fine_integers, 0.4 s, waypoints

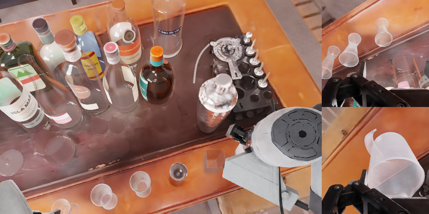R 289 -284 76, 20 -20 -96, 71 71 0, 87. L 273 207 190, 26 -14 -96, 48 88 0, 87. Camera 153 -3 761, 40 -12 -91, -29 -96 0
28942,-28377,7604,11018,26501,-1578,8705,27322,20739,18999,7119,27630,-1025,8732

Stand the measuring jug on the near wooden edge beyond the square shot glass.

28881,-28618,15327,10892,26449,-1655,8760,27295,20768,18992,7119,27640,-1017,8758
